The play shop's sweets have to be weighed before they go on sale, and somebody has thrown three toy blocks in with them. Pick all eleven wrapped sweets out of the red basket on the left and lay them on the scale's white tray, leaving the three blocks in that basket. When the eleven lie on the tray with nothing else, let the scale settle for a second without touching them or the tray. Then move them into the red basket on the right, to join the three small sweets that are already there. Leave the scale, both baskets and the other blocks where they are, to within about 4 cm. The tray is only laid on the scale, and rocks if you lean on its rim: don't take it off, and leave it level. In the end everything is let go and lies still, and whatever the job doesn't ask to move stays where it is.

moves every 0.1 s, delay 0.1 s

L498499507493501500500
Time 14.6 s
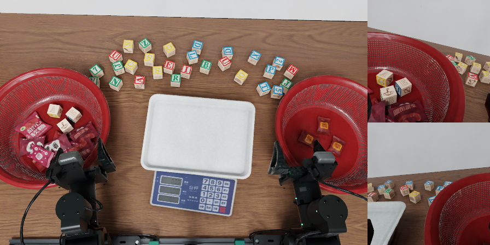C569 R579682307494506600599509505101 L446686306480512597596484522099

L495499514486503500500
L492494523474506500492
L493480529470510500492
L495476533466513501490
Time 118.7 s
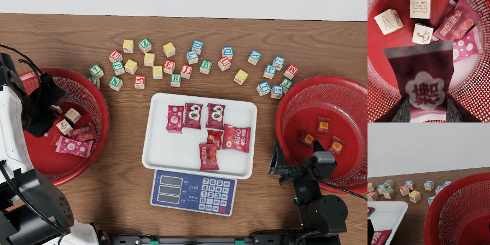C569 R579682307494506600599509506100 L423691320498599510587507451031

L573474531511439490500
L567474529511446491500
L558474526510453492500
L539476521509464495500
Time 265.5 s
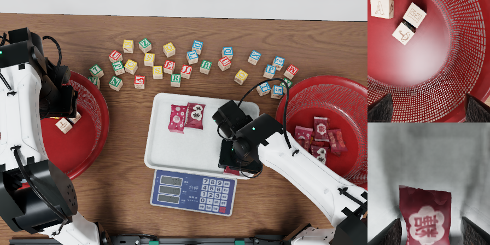C569 R544705298500600501598500482051 L433685323500600501600500501062

R502506501498500498487
R502505501498500498487
R501503501499500499487
R501501501500500499487
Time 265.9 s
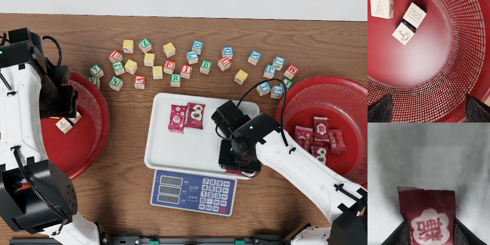C569 R544706298501600499598499482034 L433685323500600501600500501062

R502501501500500499487
R502501501500500499487
R502501501500500499494
R501501501500500499494
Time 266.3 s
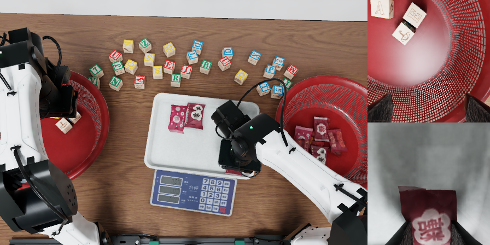C569 R544706298501600499598499482031 L433685323500600501600500501062

R501501501500500499494
R501501501500500499504
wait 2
R499493504503500501500
R496486508506500503500
R505464508506500503500
R513443509505500503500
R537440514507500504500
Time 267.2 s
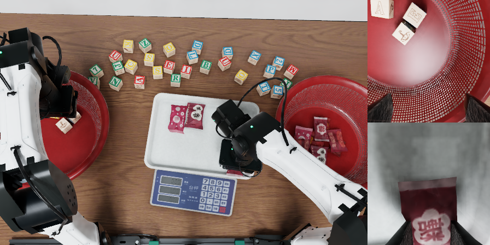C569 R546703297502600497598497482031 L433685323500600501600500501062

R558450519509499505500
R577469514506497503500
R581479513505494502500
R582484511504491501500
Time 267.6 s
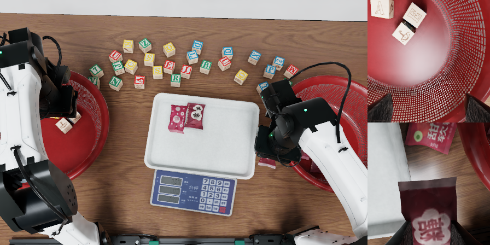C569 R567692302500600499597499474031 L433685323500600501600500501062

R583486508503489501500
R583486509504488500500
R583487512504488500500
R582497511503488500500
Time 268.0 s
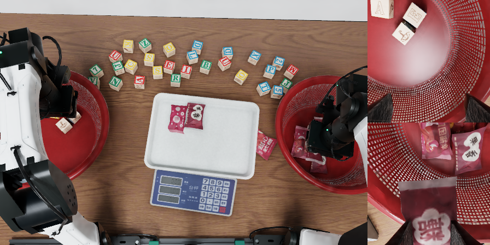C569 R596690304499600499596500473031 L433685323500600501600500501062

R581505511502489499500
R560531509502490499500
R542552510503491498500
R517560501501492500500
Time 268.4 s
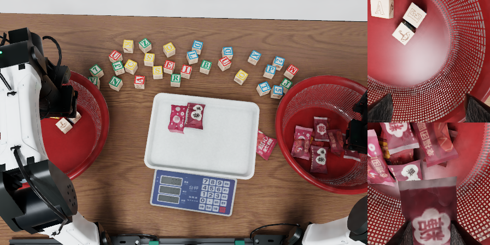C569 R622698308501600500597499477031 L433685323500600501600500501062

R502561493498495502500
R498542494499497502500
R498527496
R499511498501499501514
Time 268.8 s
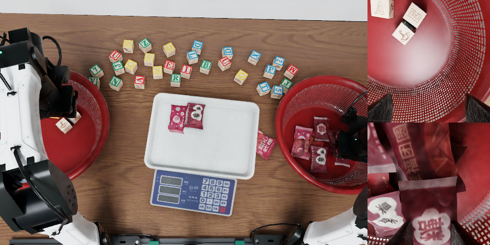C569 R624717307501600499598499482031 L433685323500600501600500501062

R499503499501500501514
R500499499501500501509
hold
hold
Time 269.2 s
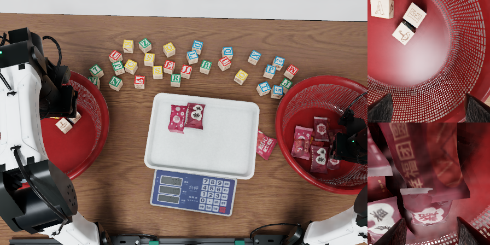C569 R624719307500600499598499482044 L433685323500600501600500501062

hold
hold
R499490501
R499482501
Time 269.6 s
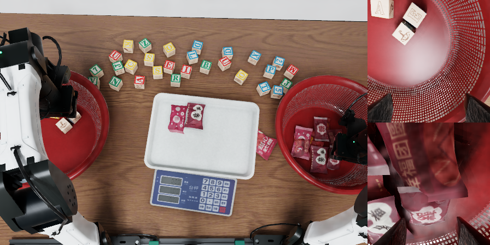C569 R625719307500600499598499482044 L433685323500600501600500501062

R501458502
R504434508504500498500
R498416517508499495500
R487412520509499495500
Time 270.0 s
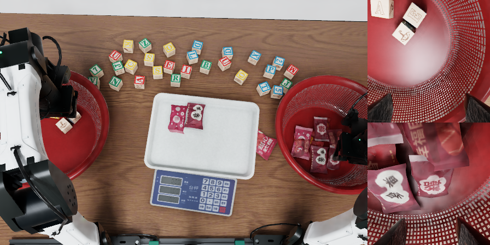C569 R623708304496600492598502482044 L433685323500600501600500501062

R460435522508499496500
R438459526508500496500
R422479524505501498500
R418487521504504499500
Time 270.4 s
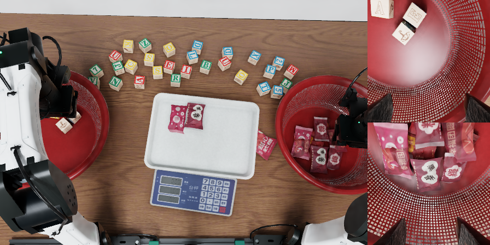C569 R609691310500600497599499489044 L433685323500600501600500501062

R417491517504506500505
R416492515503507500505
R416493516503508501500
R416493519503508501500
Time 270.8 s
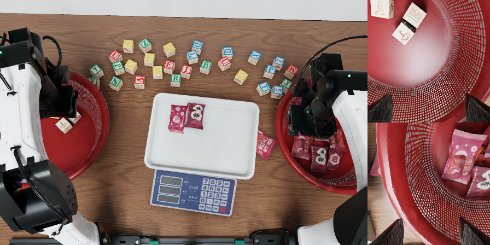C569 R581690316502600498600498494048 L433685323500600501600500501062

R416495521503508501500
R416496520502508501500
R416496519502507502505
R415496519502507502505
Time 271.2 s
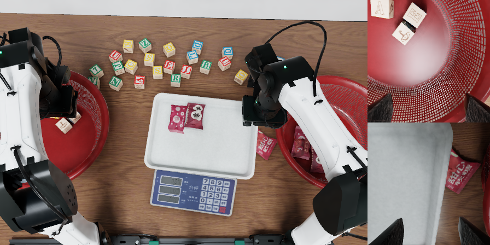C569 R554691322503600499600497495049 L433685323500600501600500501062

R415496518502506502500
R414496517502505502500
R421496516503505503500
R427497515505505505500
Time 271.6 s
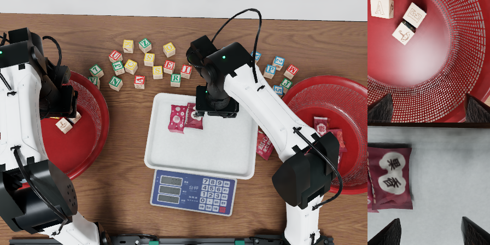C569 R526692328503600499600497495053 L433685323500600501600500501062

R447497510506505506500
R462495506506505506500
R479493502504504504500
R486493501503503503500
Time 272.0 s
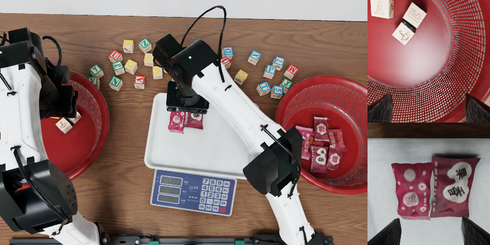C569 R511693332499600503600501493053 L433685323500600501600500501062

R490496500501502502500
R491497499
R491497499
R492496498
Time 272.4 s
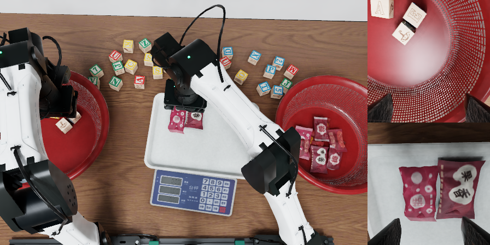C569 R510692333498600505600502491053 L433685323500600501600500501062

R493497498
R496498498
R498499499
hold
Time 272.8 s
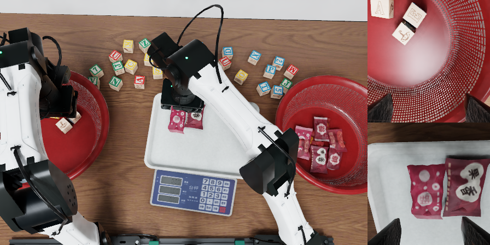C569 R508691332497600506599504491053 L433685323500600501600500501062

hold
hold
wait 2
R505501502500489500540
R510503504500478499540
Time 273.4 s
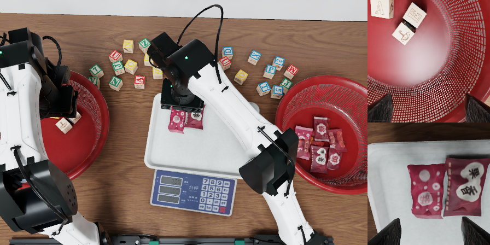C569 R508691332497600505599504491063 L433685323500600501600500501062

R515504501500464498522
R518505499500456497500
R521500499500451498500
R520491500502449500500
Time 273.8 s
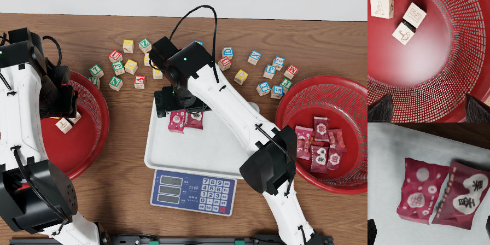C569 R510696331499600500597500522096 L433685323500600501600500501062

R518487500503447501500
R518488499503447501500
R517492499503446501500
R518495499502446500500
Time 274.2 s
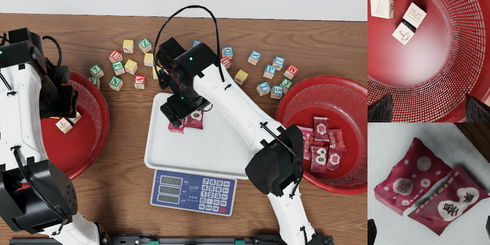C569 R514697330500600499575501566096 L433685323500600501600500501062

R517498499502446500500
R516500500502447500500
R514506500502458500500
R513511501503469501500
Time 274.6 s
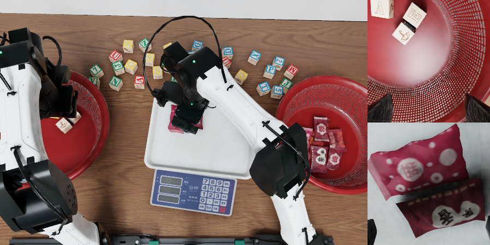C569 R517701330501600497534502594096 L433685323500600501600500501062

R512510500503481501500
R512505498502490500500
R510502496502495500500
R509504496502497500500
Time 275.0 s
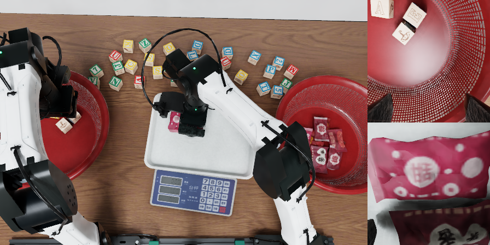C569 R518706329501600498515502599096 L433685323500600500600500501062

R508505497500498499500
R508507497
R507507498
R507507498
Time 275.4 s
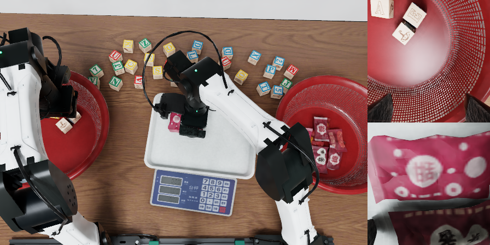C569 R518706329500600499514501599096 L433685323500600500600500501062

R508507498498499498494
R507507498498499498494
R507507498499499498487
R507507499499499498487
R507507498498499498487
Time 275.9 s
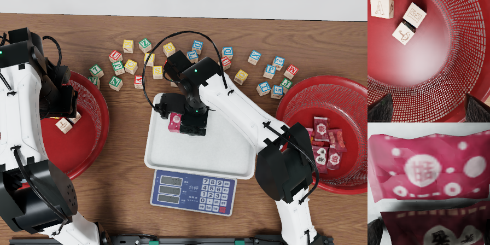C569 R518706329500600500513500599082 L433685323500600500600500501062

R507506497498499498487
R507506497498500498487
R507506497498500498487
R506506497498500498487
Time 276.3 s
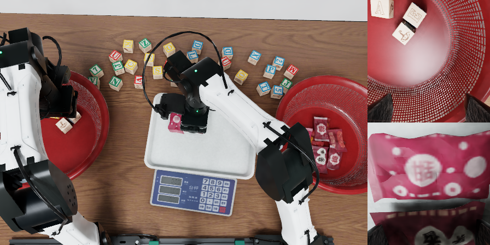C569 R518706329500600500512500599069 L433685323500600500600500501062

R506506497498500498487
R506506497498500498494
R506506497498500499494
R506506497498500499494
